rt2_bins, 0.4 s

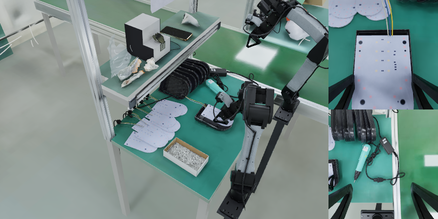R 281 -352 302, 46 3 -89, 1 -100 -2, 98. L 259 -14 59, 66 8 -75, 8 -100 -3, 91. Camera -85 952 1059, 41 -59 -70, -82 -58 0

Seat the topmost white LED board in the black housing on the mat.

0 128 128 128 128 128 128 0 131 129 126 127 129 128 51
